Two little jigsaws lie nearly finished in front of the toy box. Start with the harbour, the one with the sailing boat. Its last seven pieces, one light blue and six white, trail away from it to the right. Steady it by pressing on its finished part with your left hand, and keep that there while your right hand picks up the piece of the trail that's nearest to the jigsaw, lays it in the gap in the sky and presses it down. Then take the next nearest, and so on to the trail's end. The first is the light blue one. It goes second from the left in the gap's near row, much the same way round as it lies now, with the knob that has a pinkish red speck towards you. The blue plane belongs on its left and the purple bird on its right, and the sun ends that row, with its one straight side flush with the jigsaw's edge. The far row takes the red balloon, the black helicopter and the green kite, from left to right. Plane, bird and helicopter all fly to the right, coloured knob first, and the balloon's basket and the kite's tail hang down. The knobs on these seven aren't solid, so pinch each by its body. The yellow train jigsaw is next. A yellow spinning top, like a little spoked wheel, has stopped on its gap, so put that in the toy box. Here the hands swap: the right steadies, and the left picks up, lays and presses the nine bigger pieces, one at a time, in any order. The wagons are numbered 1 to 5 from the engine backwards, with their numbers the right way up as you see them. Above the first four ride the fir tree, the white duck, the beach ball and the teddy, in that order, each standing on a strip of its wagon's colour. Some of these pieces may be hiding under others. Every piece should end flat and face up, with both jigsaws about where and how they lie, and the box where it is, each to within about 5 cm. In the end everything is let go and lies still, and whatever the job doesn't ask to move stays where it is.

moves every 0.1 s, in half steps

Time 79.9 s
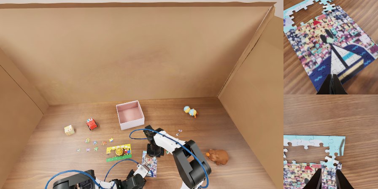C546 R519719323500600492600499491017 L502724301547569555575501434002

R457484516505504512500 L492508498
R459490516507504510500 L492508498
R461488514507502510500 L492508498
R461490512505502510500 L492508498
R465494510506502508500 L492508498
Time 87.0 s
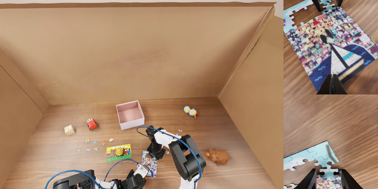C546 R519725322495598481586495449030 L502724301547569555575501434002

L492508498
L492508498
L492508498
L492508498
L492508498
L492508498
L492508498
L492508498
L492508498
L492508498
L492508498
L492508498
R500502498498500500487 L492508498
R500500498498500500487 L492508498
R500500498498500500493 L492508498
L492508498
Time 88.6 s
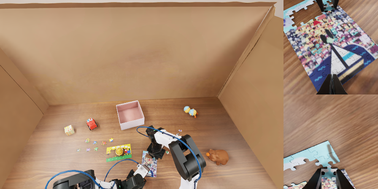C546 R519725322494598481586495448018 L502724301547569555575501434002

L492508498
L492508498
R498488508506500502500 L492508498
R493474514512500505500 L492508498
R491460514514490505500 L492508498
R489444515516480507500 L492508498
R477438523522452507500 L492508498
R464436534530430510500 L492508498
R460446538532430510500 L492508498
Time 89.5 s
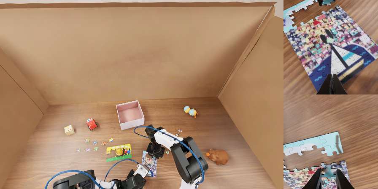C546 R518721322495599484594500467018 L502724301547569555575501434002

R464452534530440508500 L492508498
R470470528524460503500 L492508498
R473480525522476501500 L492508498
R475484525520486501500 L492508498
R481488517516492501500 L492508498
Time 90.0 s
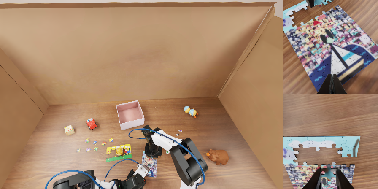C546 R515721324496599490599502487018 L502724301547569555575501434002

R485488513514496501500 L492508498
R487490509512496501500 L492508498
R492488506508496498500 L492508498
R492488504508498498500 L492508498
R492488506508498500500 L492508498
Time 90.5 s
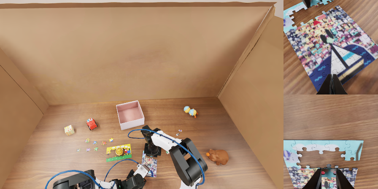C546 R514721325497600492599502488018 L502724301547569555575501434002

R492486506508498500500 L492508498
R494488506506500500500 L492508498
R496488506506500502500 L492508498
R496488506 L492508498
R496490506 L492508498
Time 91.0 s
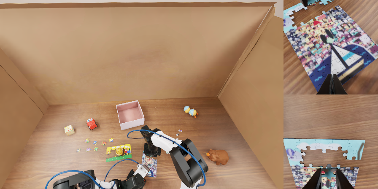C546 R513720325497600494599503489018 L502724301547569555575501434002

R498496502 L492508498
L492508498
L492508498
L492508498
L492508498
R496504498500500498500 L492508498
R494510496 L492508498
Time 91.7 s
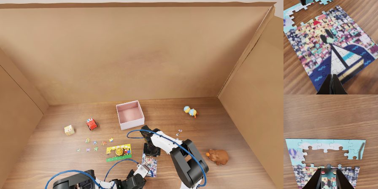C546 R512720325496600495599503489018 L502724301547569555575501434002

R494514494502498496500 L492508498
R498520494 L492508498
R503522490498500494500 L492508498
R504522492498502494500 L492508498
R505524490498502494500 L492508498
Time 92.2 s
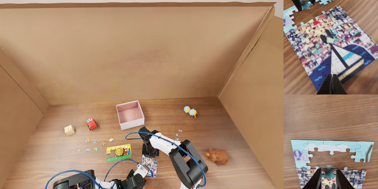C546 R511721325496600499599504490018 L502724301547569555575501434002

R505524490496500494500 L492508498
R507522490494500494500 L492508498
R506522492494500494500 L492508498
R506522492494500494500 L492508498
R507522490494500494500 L492508498
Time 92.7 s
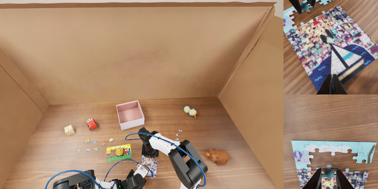C546 R510722325497600500599503490018 L502724301547569555575501434002

R509522490494500494500 L492508498
R509522490494500494500 L492508498
R508518492494500494500 L492508498
R504510496 L492508498
L492508498
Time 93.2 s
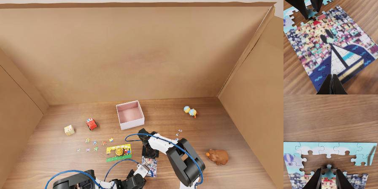C546 R511724324500600497599500490018 L502724301547569555575501434002

L492508498
L492508498
L492508498
L492508498
L492508498
L492508498
L492508498
L492508498
R500488506500500502500 L492508498
R499478512498502504500 L492508498
R501468514498502508500 L492508498
R499458522499500512500 L492508498
R497462520501500512500 L492508498
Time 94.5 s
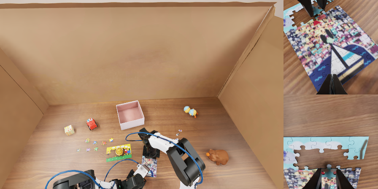C546 R513723323502600493599497489018 L502724301547569555575501434002

R491468520505498512500 L492508498
R485476517507498512500 L492508498
R485484517509498511500 L492508498
R485488513510498509500 L492508498
R485494511508498506500 L492508498
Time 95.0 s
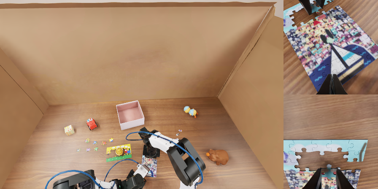C546 R513723324501600494599499489018 L502724301547569555575501434002

R488498505506500506500 L492508498
R490502501506500504500 L492508498
R494504498 L492508496
R496504496 L492508498
R496502500 L492508498
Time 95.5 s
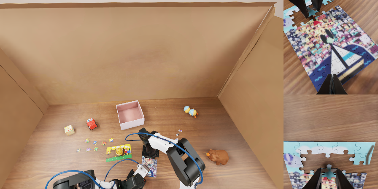C546 R512724324500600496599500489018 L502724301547569555575501434002

R498502500502500500500 L492508498
L492508498
R498502500 L492508496
L492508498
L492508498
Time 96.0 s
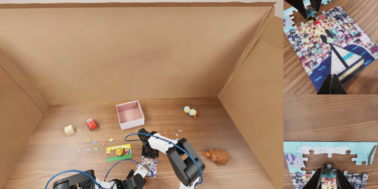C546 R511724324499600497599500489018 L502724301547569555575501434002

L492508498
L492508496
L492508496
L492508498
L494508498
L492508496
L492508496
L492508496
L492508498
L494508498
L492508496
L492508496
R500500500500500500507 L492508496
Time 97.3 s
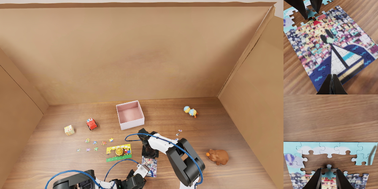C546 R511724324499600497599500489019 L502724301547569555575501434002

R500500500500500500507 L492508498
L494508498
L492508496
R498494502502500502500 L492510496
R496488506506500502500 L492508496
R498488504 L492508496
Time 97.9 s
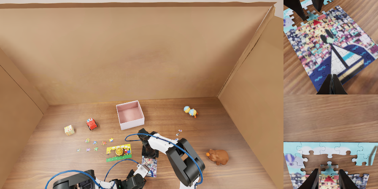C546 R511724324499600497599500489024 L502724301547569555575501434002

R498488504 L492508498
R498486504 L494508498
R498486506 L492508496
R496486506 L492508496
R496486506 L492508496
R498486506 L492508498
R498490504 L494508498
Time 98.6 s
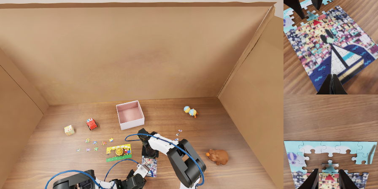C546 R511723324499600499599501489024 L502724301547569555575501434002

R498494502 L492508496
L492508496
L492508496
L494508498
L492508498
R500500500500500500481 L492508496
R500500502500500500481 L492510496
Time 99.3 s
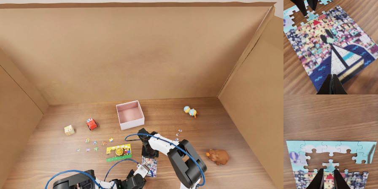C546 R511723324499600499599501489007 L502724301547569555575501434002

R500500502500500500493 L492508496
L492508496
L492508496
L492508498
R500504500 L492508496
R500510500498500500500 L492508496
R502514498496500498500 L492508496
R504516496 L492508498
R504520494494500496500 L494508498
R506524492492500496500 L492508496
R509528490490500493500 L492508496
R509530490490500493500 L492508496
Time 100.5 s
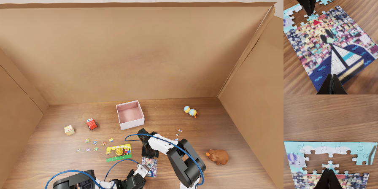C546 R511724324499600498599500489002 L502724301547569555575501434002

R506526492492500496500 L492508498
R506522492492500496500 L494508498
R504520494494500496500 L492508496
R504520494494500496500 L492508496
R504518494494500498500 L492508496
